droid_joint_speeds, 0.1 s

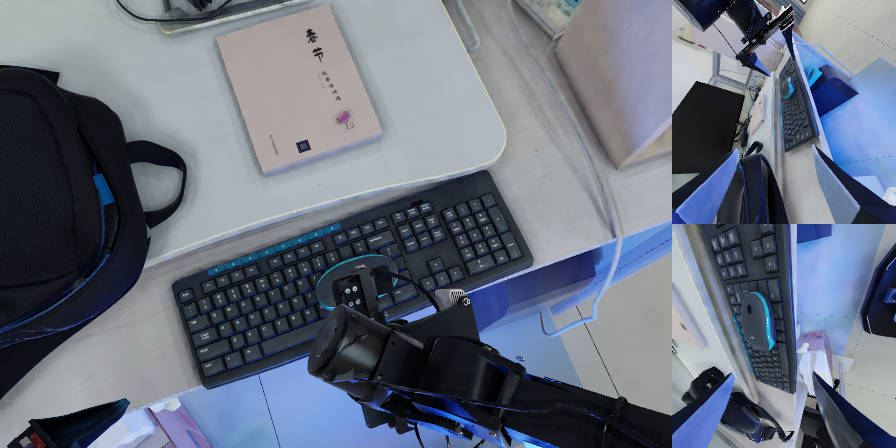R joints 49 104 81 -44 16 137, 329 -30 114, 44 7 -89, -89 8 -44, 86. L joints 17 84 42 -21 71 125, 310 222 143, 40 -87 -29, -55 3 -84, 85. Camera 234 35 795, 31 -12 -94, -36 -93 0

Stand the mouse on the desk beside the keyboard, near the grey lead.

[-0.51, 0.32, 0.60, -0.53, -0.72, -0.45, 0.01, -0.01, 0.01, -0.01, 0.03, 0.00, -0.02, 0.03]
